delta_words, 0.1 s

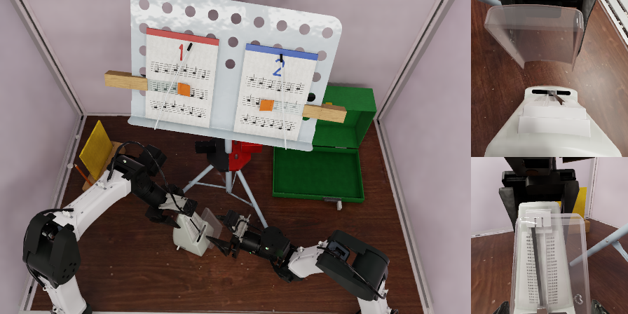R -49 982 374, -92 4 39, 39 2 92, 64. L -145 967 403, 60 76 -23, -36 0 -93, 60. Camera 1113, 1 85 53, 100 -1 0

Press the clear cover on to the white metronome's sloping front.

R left 2 up 9 near 2 tipaway 1 tipleft 1 close 41 L right 0 close 40
